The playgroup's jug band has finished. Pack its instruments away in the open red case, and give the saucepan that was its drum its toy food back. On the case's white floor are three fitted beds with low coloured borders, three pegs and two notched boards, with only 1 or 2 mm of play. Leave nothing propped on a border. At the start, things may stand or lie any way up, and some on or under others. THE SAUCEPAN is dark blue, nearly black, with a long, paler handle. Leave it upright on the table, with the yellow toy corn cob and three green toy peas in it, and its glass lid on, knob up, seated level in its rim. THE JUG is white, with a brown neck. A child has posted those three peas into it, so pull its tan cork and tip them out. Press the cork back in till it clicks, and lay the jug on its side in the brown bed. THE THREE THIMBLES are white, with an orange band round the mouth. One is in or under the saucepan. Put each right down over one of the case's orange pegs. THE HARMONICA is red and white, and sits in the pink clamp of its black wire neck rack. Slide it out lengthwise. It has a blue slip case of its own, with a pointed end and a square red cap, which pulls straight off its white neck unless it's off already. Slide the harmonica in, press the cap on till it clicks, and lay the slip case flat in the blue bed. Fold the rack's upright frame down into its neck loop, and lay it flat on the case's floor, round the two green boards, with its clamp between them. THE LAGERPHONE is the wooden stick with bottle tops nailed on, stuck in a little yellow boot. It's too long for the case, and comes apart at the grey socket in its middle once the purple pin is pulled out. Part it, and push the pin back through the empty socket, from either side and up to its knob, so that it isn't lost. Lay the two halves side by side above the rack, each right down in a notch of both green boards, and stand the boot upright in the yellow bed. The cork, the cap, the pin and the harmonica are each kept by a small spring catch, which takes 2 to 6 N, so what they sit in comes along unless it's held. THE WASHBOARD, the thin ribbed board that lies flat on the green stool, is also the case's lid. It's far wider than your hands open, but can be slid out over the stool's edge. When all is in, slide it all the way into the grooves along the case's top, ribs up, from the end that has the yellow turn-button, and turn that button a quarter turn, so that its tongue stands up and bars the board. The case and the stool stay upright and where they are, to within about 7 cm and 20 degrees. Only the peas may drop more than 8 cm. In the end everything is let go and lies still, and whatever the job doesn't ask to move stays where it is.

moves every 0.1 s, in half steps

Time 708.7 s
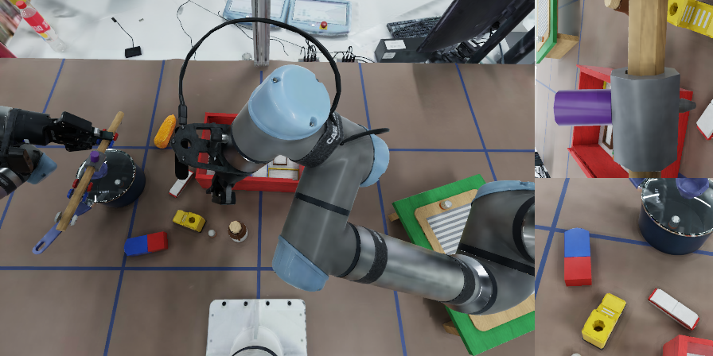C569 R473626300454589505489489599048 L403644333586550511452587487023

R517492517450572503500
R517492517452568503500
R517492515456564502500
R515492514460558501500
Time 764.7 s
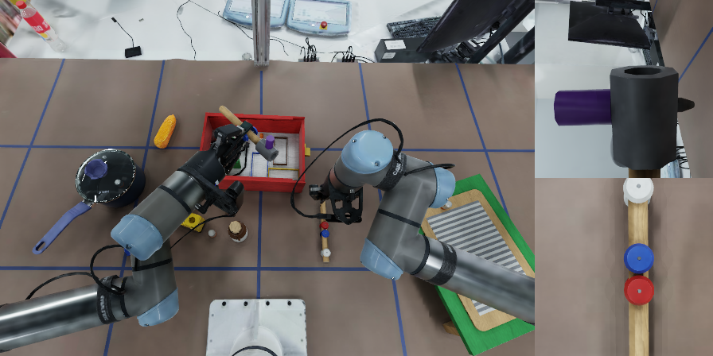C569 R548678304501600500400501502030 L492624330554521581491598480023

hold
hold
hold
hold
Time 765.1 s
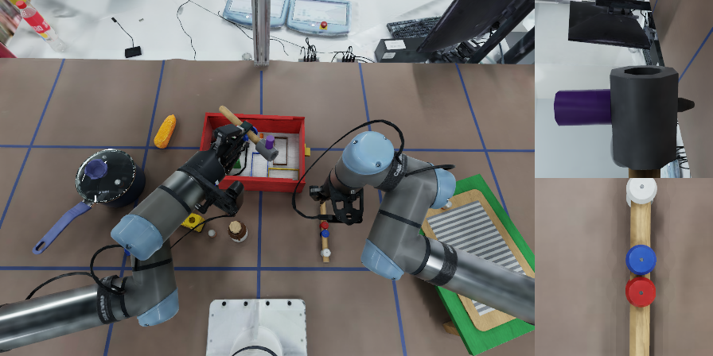C569 R548679304500600500400500501030 L492624330554521581491598480023

hold
hold
hold
R501504492500500498513
R500510480500500498513
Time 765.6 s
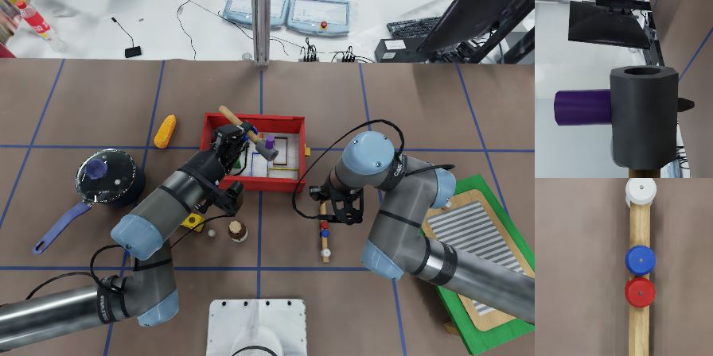C569 R548679304500600500400500501030 L492624330554521581491598480023

R501514469500500498513
R501518457500500500513
R501518457500500500505
R498518456
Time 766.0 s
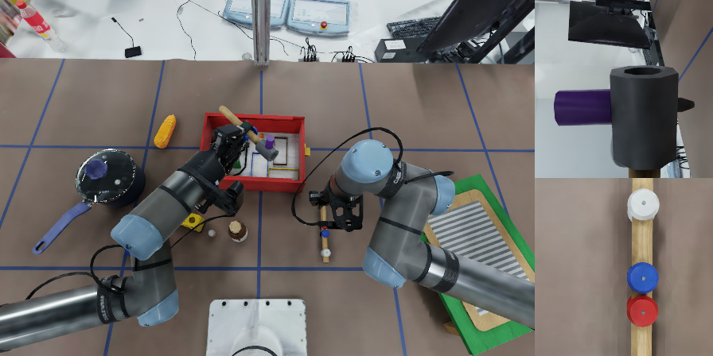C569 R548681300500600500400500501043 L492624330554521581491598480023

R498518456
R498518454
R499520451
R498518454
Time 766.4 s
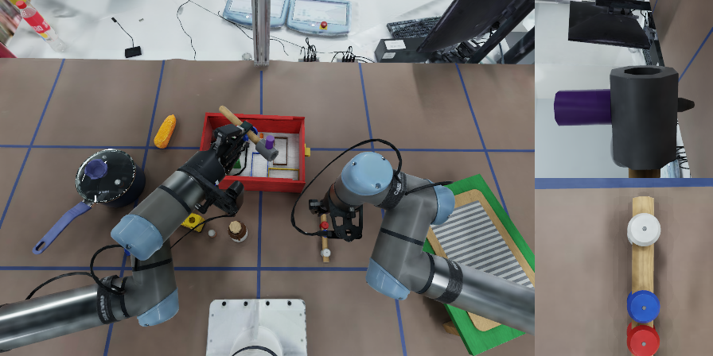C569 R548683295500600500400500501043 L492624330554521581491598480023

R498520456
R499522458
R499522460
R499522462
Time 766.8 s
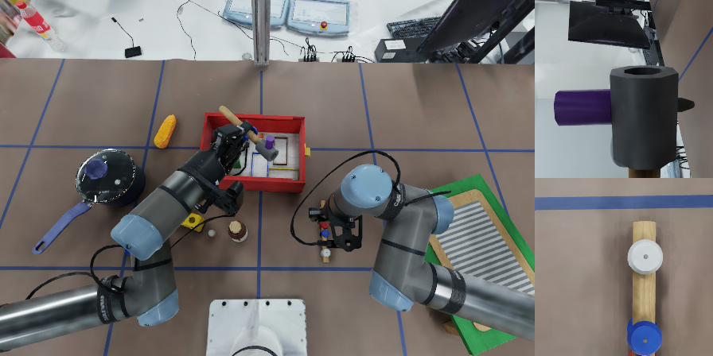C569 R548685291500600500400500501043 L492624330554521581491598480023

R500520464
R499522472
R498522480
R498524486
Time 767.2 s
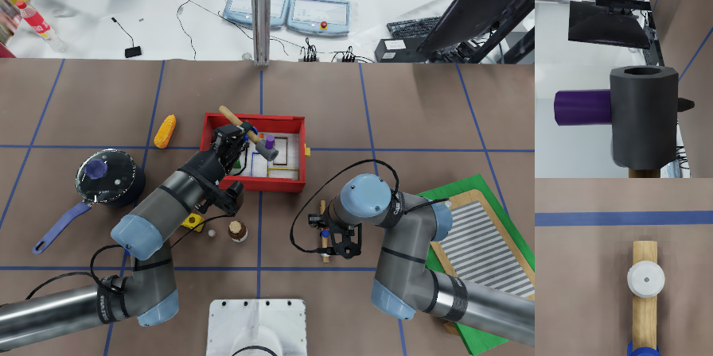C569 R548687287500600500400500501043 L492624330554521581491598480023

R500524490
R501524492
R501522492
R499518494
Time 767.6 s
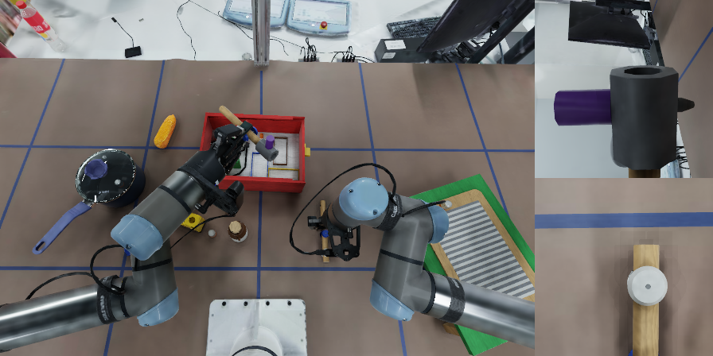C569 R548690286500600500400500501043 L492624330554521581491598480023

R499518494
R499516496
R499516496
R499514496
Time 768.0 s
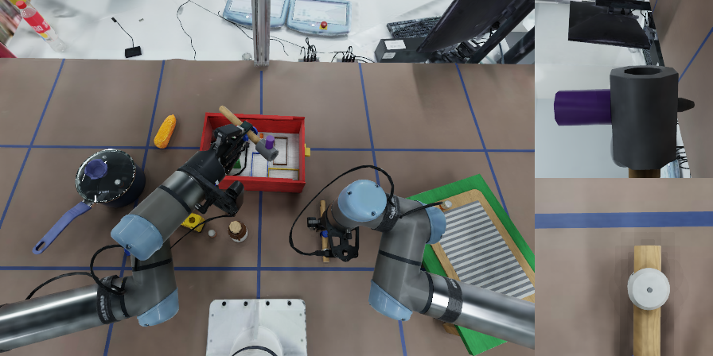C569 R548692286500600500400500501043 L492624330554521581491598480023

R499514496
R499512496
R499512496
R499510496
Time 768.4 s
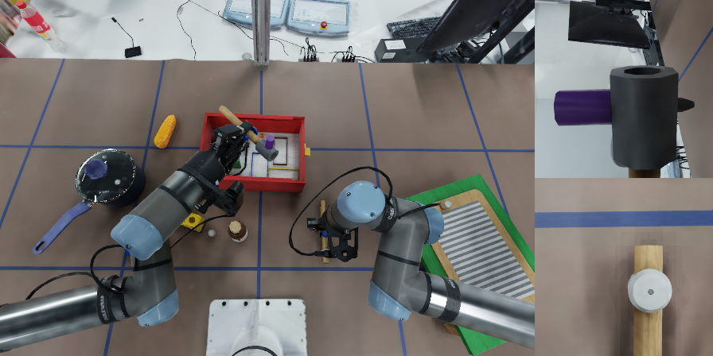C569 R548694286500600500400500501043 L492624330554521581491598480023

R499510496
R500510498
R500510498
R500510498
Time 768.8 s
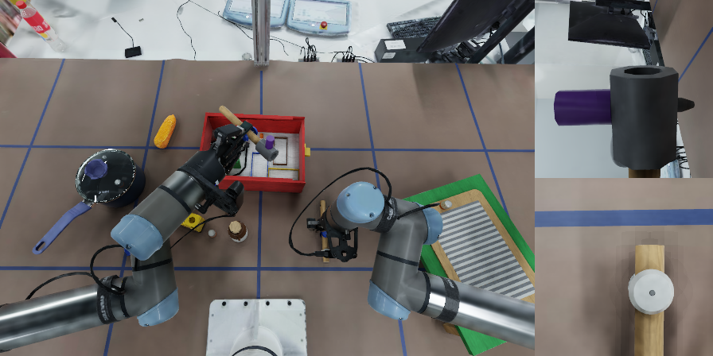C569 R548695286500600500400500501043 L492624330554521581491598480023

R500510498
R497510496
R497510496
R497508496
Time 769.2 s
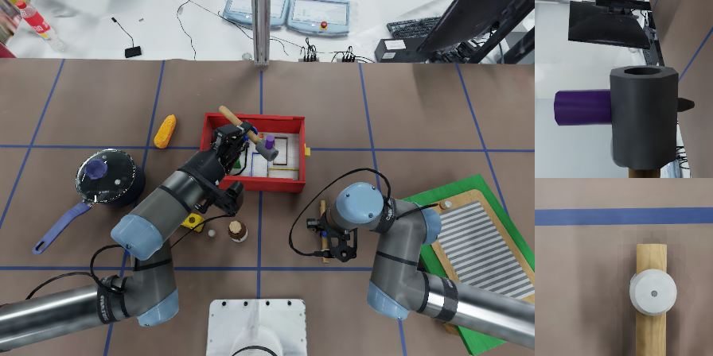C569 R548696286500600500400500501043 L492624330554521581491598480023

R497506496
R497504496
R497502496
hold
hold
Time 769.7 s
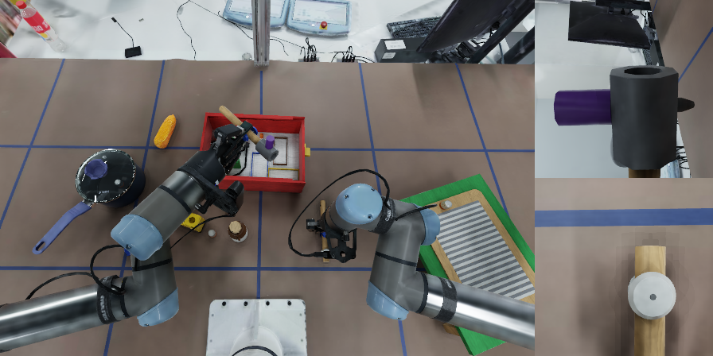C569 R548696285500600500400500501043 L492624330554521581491598480023

R500500500502502500460
R500500500502502500460
R500498502500502500460
hold
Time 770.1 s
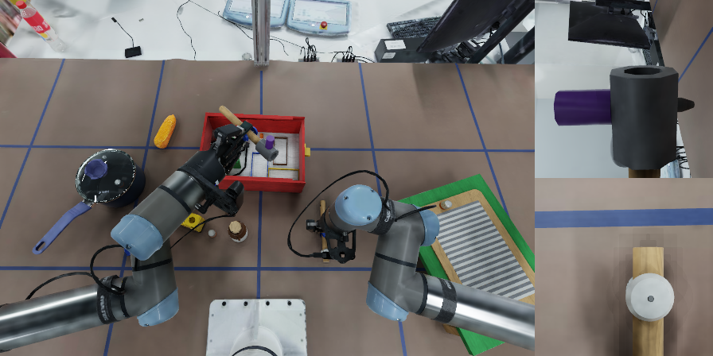C569 R548696285501600500400501502028 L492624330554521581491598480023

R500498500500500500466
R500498500500500500476
R502498502500500500477
R502500502500500500477
R502488502
R502476502
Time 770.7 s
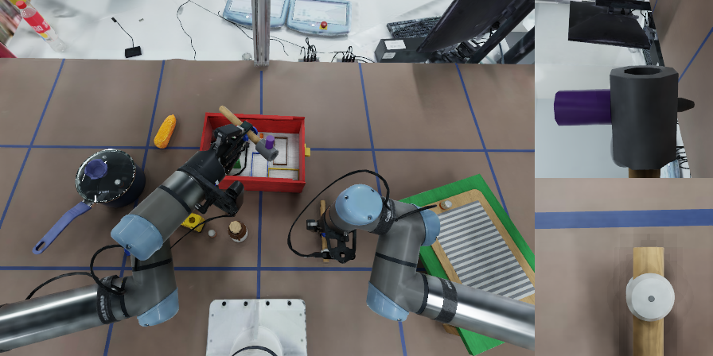C569 R548696285500600500400500502023 L492624330554521581491598480023

R500466500
R500458500
R500454500
R500464500
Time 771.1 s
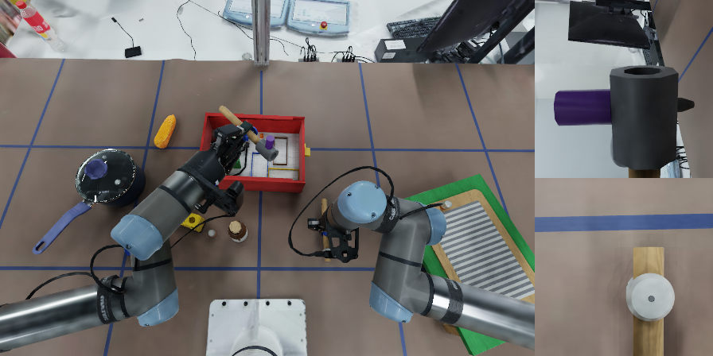C569 R548691285500600500400500502023 L492624330554521581491598480023

R500476500
R500486500
R500494500
hold
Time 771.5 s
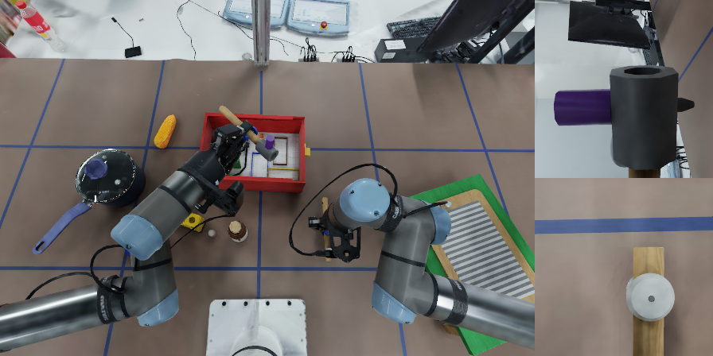C569 R548689285500600500400500502023 L492624330554521581491598480023

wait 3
L503504504499502506490
L512520510501506518490
L524546522501512538490
L535574538501518563490
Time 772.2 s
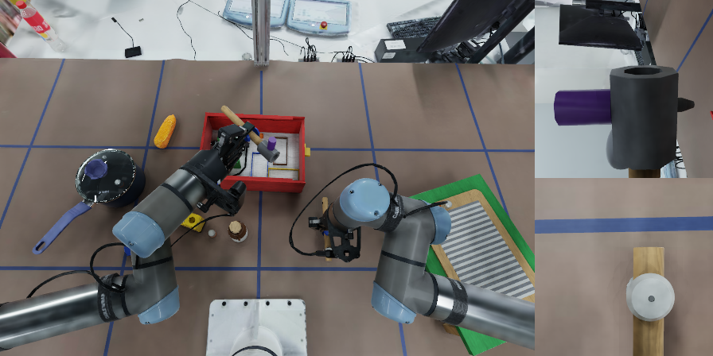C569 R548689286500600500400500502023 L492625330555524580487597481023

L540608552499526586490
L534636563496534604490
L519656570490542617490
L495666572482548625490
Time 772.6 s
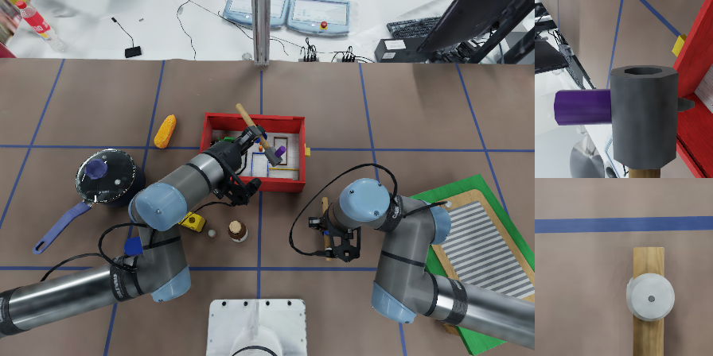C569 R548689286500600500400500502023 L498639336551544574451585484023

L468666569474552627490
L442656561463552624490
L421636549456552616490
L407612535449548603490
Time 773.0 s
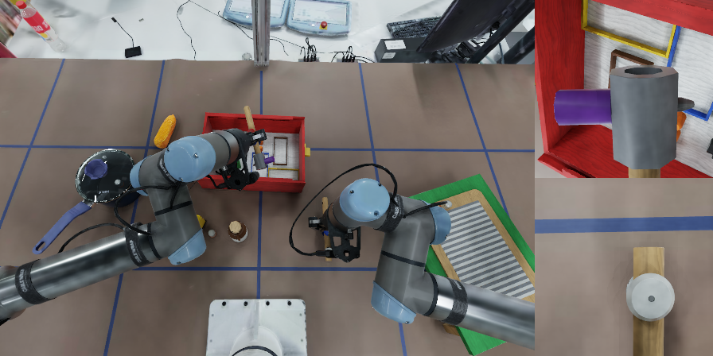C569 R548689285500600500400500502023 L493661345530577555409541493023

L402584521446542587490
L406558511448536570490
L419536504455528553490
L439520501466520537490
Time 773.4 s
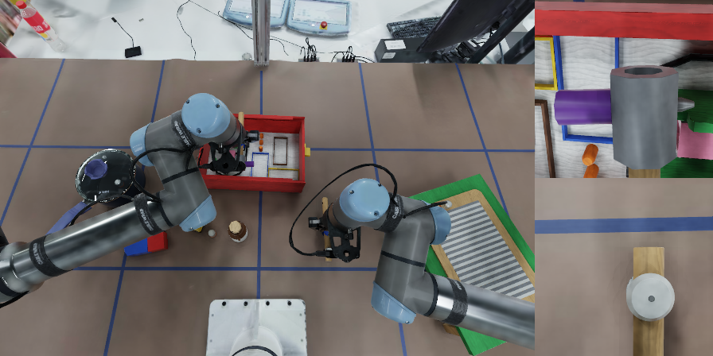C569 R548689285500600500400500502023 L482670347510594534400509503023

L461510499478512522490
L478504500486506513490
L488500502493502505490
L494498503
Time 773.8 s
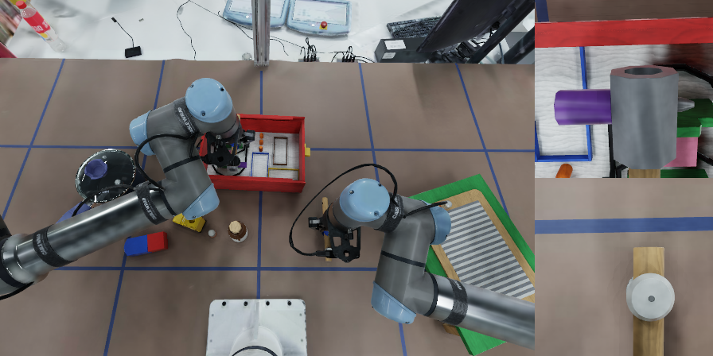C569 R548689285500600500400500502023 L479671346504596526400503506023

L496498503
hold
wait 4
L500512500
L500522500
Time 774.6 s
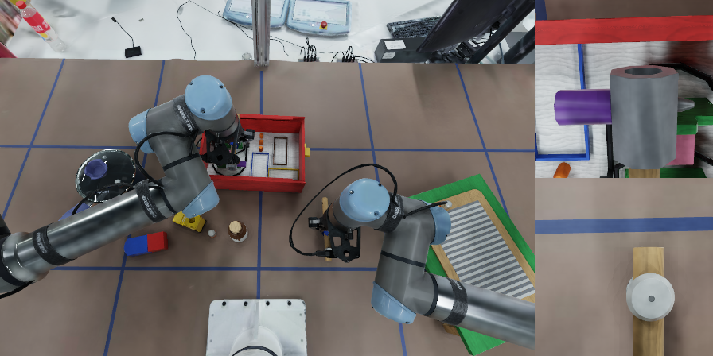C569 R548689285500600500400500502023 L478670347504596526400503506023

L500532500
L500538498
L499540496
L497538496
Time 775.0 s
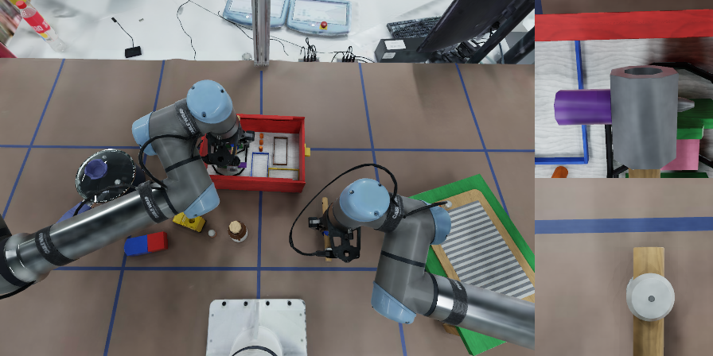C569 R548689285500600500400500502023 L478673348504596526400503506023

L497536496
L499532494
L499530494
L499528494
